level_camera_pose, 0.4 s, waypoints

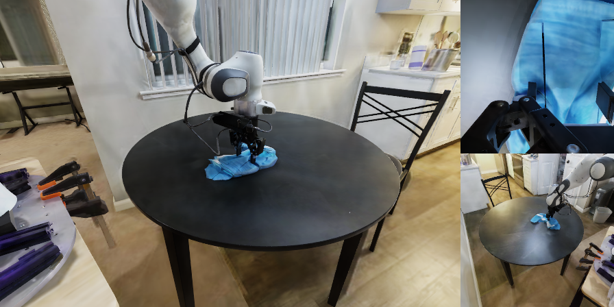R 50 376 672, -1 100 1, -73 -1 69, 61. Camera 411, -1 47 88, 100 2 0
R512594418499600501427499569061

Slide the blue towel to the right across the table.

R523593409499600500426499568061
